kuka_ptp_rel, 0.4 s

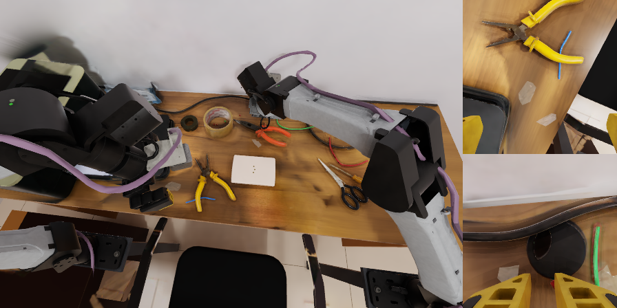R joints 43 147 125 -40 26 40, 483 -43 30, 61 -2 -79, -6 -100 -1, 17. L joints -49 79 67 -65 4 16, 174 182 152, 10 -23 -97, -91 -42 1, 94. Camera 54 -3 552, 42 9 -90, 11 -99 -5

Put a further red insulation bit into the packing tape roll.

R: PTP_REL {A1 -0.05, A2 0.23, A3 0.58, A4 -0.64, A5 -0.14, A6 -0.23}
R: GRIP(18.0)
L: GRIP(94.4)
